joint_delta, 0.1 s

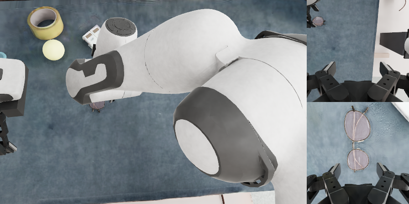R joints 22 33 11 -113 20 154 -27, 542 119 56, 2 30 -95, -9 -95 -30, 70. L joints 1 -40 1 -153 -1 113 46, 337 255 307, 1 -2 -100, -100 -1 -1, 85. Camera 62 -5 865, 48 -5 -88, -10 -99 0

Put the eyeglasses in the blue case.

R503519501510499510501501
